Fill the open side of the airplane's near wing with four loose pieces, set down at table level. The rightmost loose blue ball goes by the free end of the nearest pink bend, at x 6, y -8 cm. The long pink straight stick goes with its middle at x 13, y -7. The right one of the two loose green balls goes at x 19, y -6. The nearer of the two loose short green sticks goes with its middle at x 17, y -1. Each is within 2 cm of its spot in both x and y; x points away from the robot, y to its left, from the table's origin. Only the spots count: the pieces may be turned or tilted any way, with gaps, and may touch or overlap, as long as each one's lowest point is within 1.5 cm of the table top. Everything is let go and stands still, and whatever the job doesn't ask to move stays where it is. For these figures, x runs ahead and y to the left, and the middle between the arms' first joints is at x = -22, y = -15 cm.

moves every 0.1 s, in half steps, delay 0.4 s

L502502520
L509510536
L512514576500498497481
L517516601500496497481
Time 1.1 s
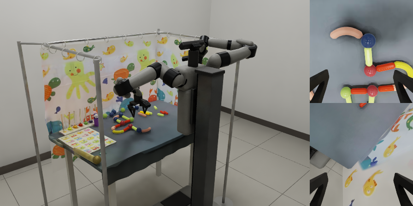C520 R569618721481596521517482597089e645567673 L474676671503600501424503436089e461604589

L519516629501494498467e495556614
L518516639503494500478e502534628
L510510645505494504480
L512508647505494504493
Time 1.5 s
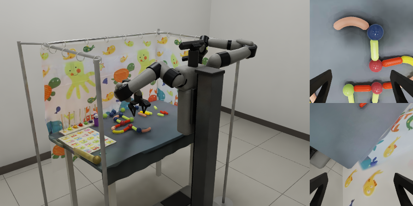C520 R569618721481596521517482597089e645567673 L473679680502600500425501434075e460612597

L519516642502494501500e532510638
L520518640502494501500e540490642
L517524625502496504500
L521536608502498501500
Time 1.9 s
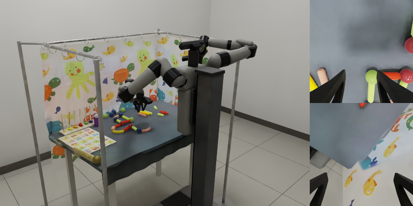C520 R569618721481596521517482597089e645567673 L475683707502600500429501429041e462622621

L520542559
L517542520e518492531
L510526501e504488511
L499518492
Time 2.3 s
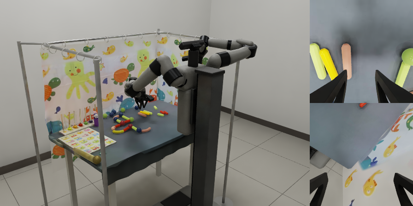C520 R569618721481596521517482597089e645567673 L476688732499600500434499425038e469622645

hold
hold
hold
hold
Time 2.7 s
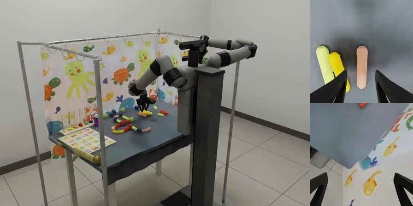C520 R569618721481596521517482597089e645567673 L479695737501600499433500426038e474622653

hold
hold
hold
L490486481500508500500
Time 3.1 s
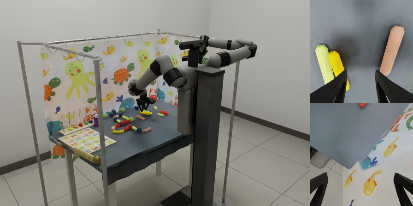C520 R569618721481596521517482597089e645567673 L478695737500600499433500426038e474622653

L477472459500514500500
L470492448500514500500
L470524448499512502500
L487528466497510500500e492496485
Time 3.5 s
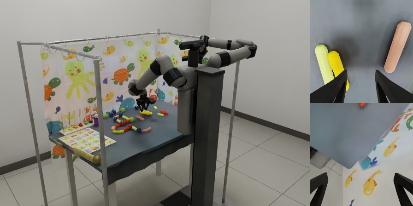C520 R569618721481596521517482597089e645567673 L478694736500600500433500426038e473622652

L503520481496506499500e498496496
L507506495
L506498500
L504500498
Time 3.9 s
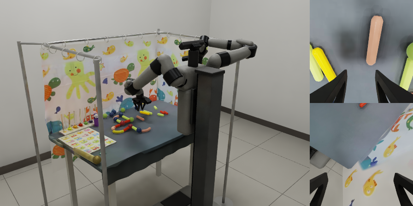C520 R569618721481596521517482597089e645567673 L472692730499600502428501431038e469620647

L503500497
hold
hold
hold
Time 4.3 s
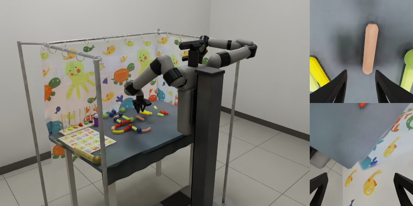C520 R569618721481596521517482597089e645567673 L472695728500600500427500432038e469620646

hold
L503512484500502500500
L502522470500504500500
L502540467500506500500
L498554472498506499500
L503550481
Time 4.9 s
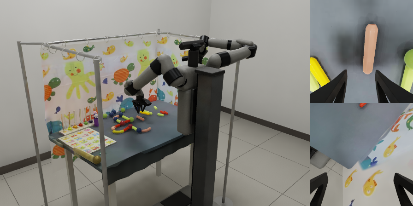C520 R569618721481596521517482597089e645567673 L472694728500600500426500432038e469620646

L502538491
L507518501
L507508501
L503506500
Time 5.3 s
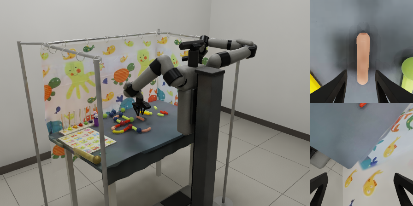C520 R569618721481596521517482597089e645567673 L472700724499600501424500436038e468622643

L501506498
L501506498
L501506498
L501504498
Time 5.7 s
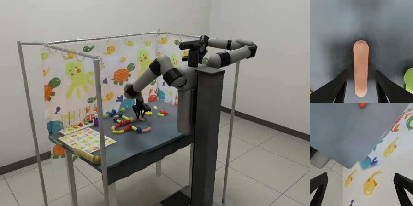C520 R569618721481596521517482597089e645567673 L472703723500600500423500436038e469623643

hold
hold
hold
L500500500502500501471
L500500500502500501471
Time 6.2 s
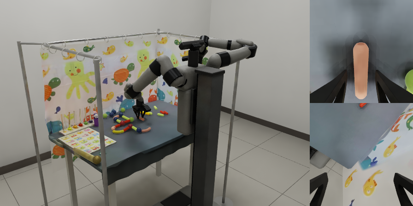C520 R569618721481596521517482597089e645567673 L472704723500600500423500436038e469624643

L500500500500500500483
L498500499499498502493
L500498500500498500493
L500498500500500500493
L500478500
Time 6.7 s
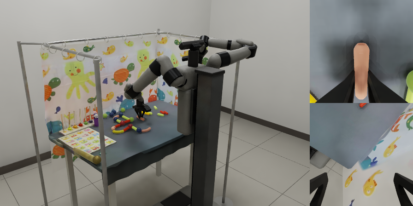C520 R569618721481596521517482597089e645567673 L473704723500600501423500436016e469624643

L500456500
L503422484499496502490
L503396471500492503490
L514422422500488503490
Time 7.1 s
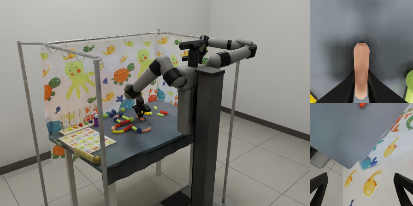C520 R569618721481596521517482597089e645567673 L473704723500600501424501436016e468623643

L516460380499484504490
L522520363496486502490
L520558378496486499490
L511576425496490499490
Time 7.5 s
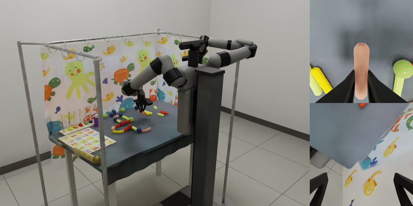C520 R569618721481596521517482597089e645567673 L476688719501600502426502433016e464617635

L509574465
L504560495
L503546500
L504532501
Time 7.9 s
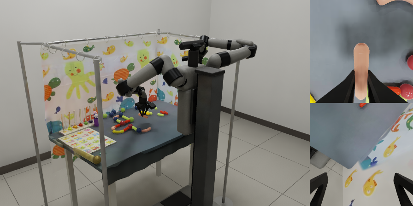C520 R569618721481596521517482597089e645567673 L480691697500600501432500427016e459612616

L504526501
L502516501500500500520
L503508500500500500520
L502502501500500500516
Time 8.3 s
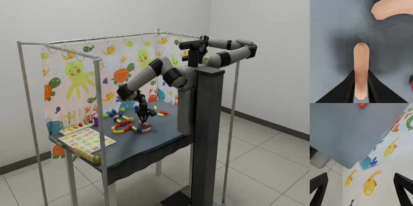C520 R569618721481596521517482597089e645567673 L480702694500600500433500426016e461617614

hold
hold
hold
hold
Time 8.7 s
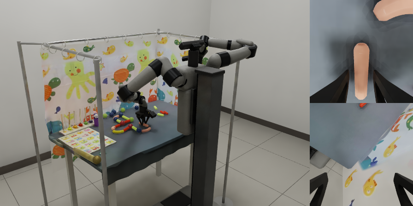C520 R569618721481596521517482597089e645567673 L480704694500600500433500426034e461618615

hold
hold
hold
hold
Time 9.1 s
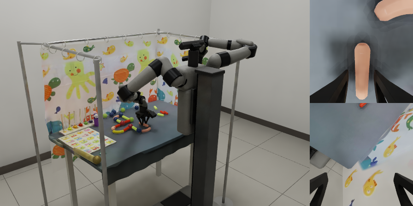C520 R569618721481596521517482597089e645567673 L480704694500600500433500426035e461618615

L501478498
L501456498
L497416519509494502505
L485388540518486507505
L477412580531460510514
L465448615542438509512
L475480616541428501516
L493496601536428489510
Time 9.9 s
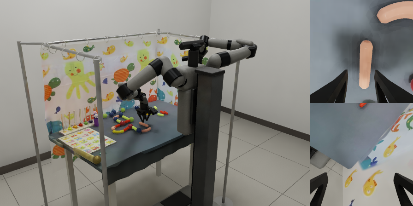C520 R569618721481596521517482597089e645567673 L482695696501600503435503424038e460615614

L499496594534428482510
L490492592534426479505
L489496580529424475500e548590551
L493498576527426471500e559588561
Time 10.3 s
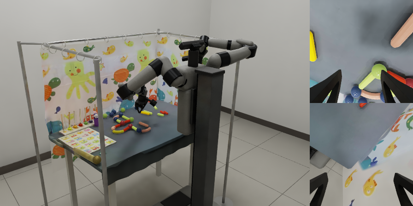C520 R569618721481596521517482597089e645567673 L474686716488596526474522406056e461618616

L499498572527426468500
L497498568527426465500
L497494568525426464500
L494496566525426461500
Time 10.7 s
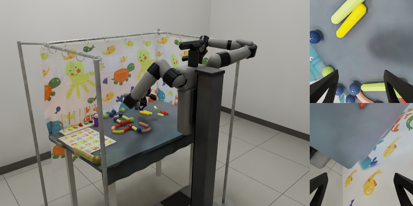C520 R569618721481596521517482597089e645567673 L471685733484590539530543415062e469634625

L498498564525428461500
L499500560525428458500
L502512565522430456500
L499518572522432456500
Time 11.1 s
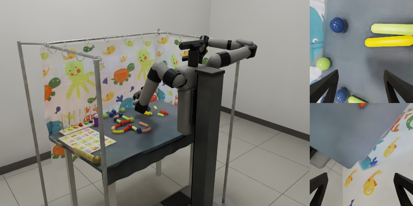C520 R569618721481596521517482597089e645567673 L469685746481587546577542452062e484647640

L508528559515460470500
L515528547510488485500
L506518524505498494500
L496508505
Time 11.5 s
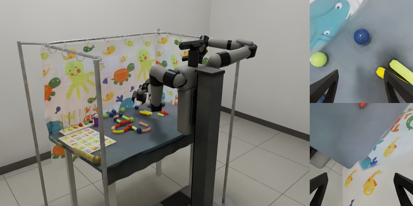C520 R569618721481596521517482597089e645567673 L465687757478584549597522506062e504651657

hold
hold
hold
hold
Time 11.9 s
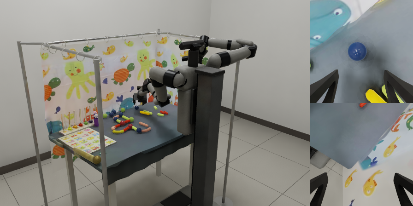C520 R569618721481596521517482597089e645567673 L467692764480584551598512518062e513647667

hold
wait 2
L492510512503500500500
L485520521504500501500
L486528522506502502500
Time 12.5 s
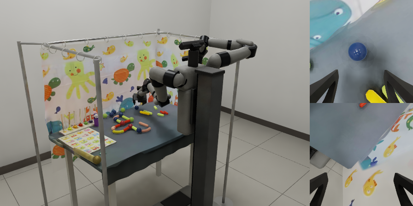C520 R569618721481596521517482597089e645567673 L466692764481584551598511518062e513646667

L488516529509502502500
L492512528507502501500e477482509
L495514522504500501500e472480508
L489512517
L488512511
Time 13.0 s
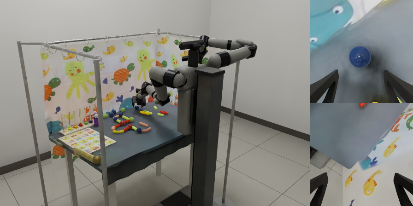C520 R569618721481596521517482597089e645567673 L464698767481582553598511519062e513645669

L494510510
L499502517
L497496513
L498492506e487492500
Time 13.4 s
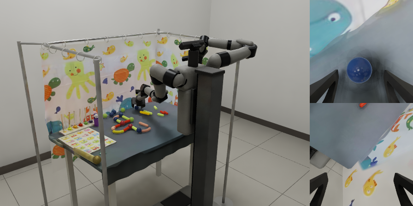C520 R569618721481596521517482597089e645567673 L463702771480581555598510519062e509640671

L499496502e488500495
L494500498
L495502496
L497498497
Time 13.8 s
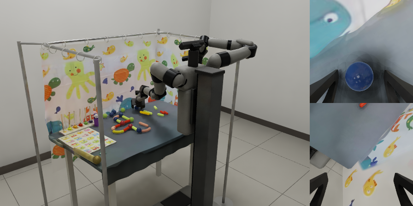C520 R569618721481596521517482597089e645567673 L463703773481580556598510519062e507636673

L496498499
L497500497
hold
hold
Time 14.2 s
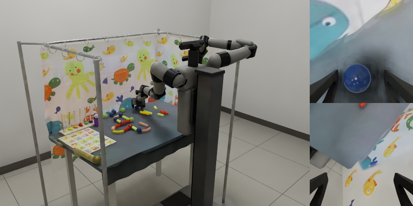C520 R569618721481596521517482597089e645567673 L463703773481580556598510519062e506635673

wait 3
L500500500500500500463
L500500500500500500463
L500500500500500500476
L500500500500500500493
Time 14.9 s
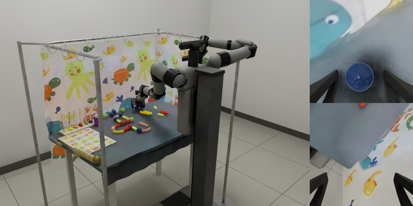C520 R569618721481596521517482597089e645567673 L462703773480581556598510519062e506635673

L500500500500500500493
L500500500500500500493
L505484488
L509466477
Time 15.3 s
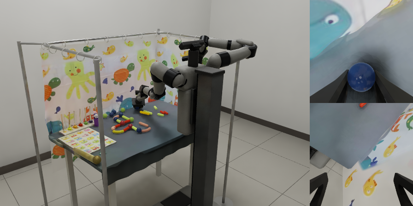C520 R569618721481596521517482597089e645567673 L462703773480581556598511519033e506636673

L519444453504516501490
L525446424503530503490
L522464406505552510490
L521480405505570515490
L516500401503578521490
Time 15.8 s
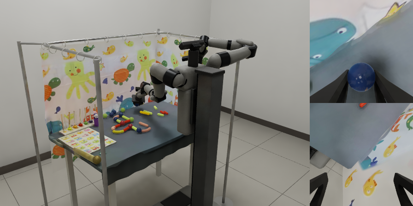C520 R569618721481596521517482597089e645567673 L463694771480579558598513516033e506642667

L521502405503578524490
L528506408501578524490e419476379
L531510408499578526490e428462394
L528512408497578529490
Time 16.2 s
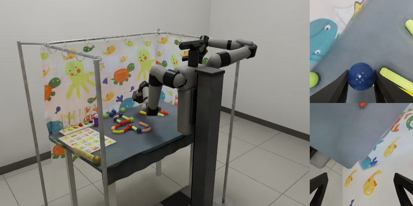C520 R569618721481596521517482597089e645567673 L470684756500575566595520477033e494655643

L521498413498578533490
L523496414496576533490
L523498414494574535490
L526498414491576535490
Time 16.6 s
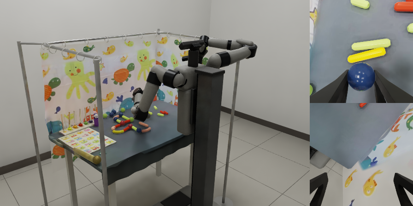C520 R569618721481596521517482597089e645567673 L477686738524576560564534431033e479651620

L526498414489576538490
L520496417489572543490
L523496417489572543490
L523498417486570544490
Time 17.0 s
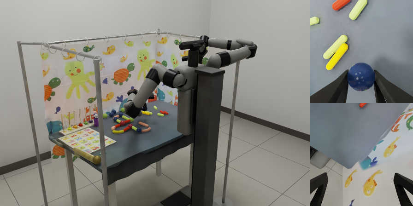C520 R569618721481596521517482597089e645567673 L483686721535584541510540409033e470640609

L520498417485568545490
L521510420486560541490
L521524420486550535490e490458497
L512544442491528523490e494470495
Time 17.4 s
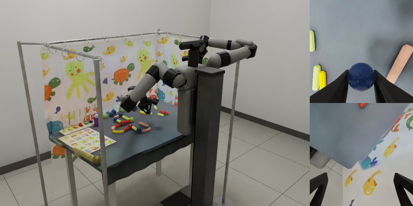C520 R569618721481596521517482597089e645567673 L489686704525595517453527416033e465630606

L502548470498512512490
L493544496
L498546496
L501542498e505510507
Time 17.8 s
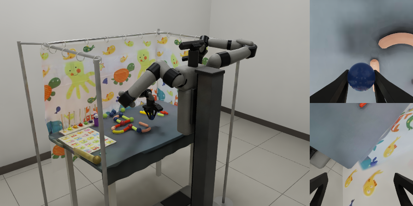C520 R569618721481596521517482597089e645567673 L496691687504600500421503439033e463624605

L506532502e502506510
L502524501
L494514510
L495510506502500501518
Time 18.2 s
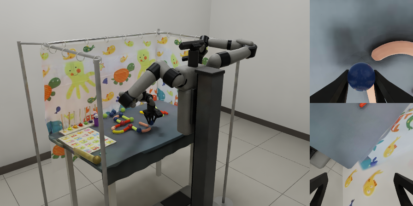C520 R569618721481596521517482597089e645567673 L494699684499600500419499441033e463625605

L495506506502500501518
L493502505502500501513
L496500505
L496500505
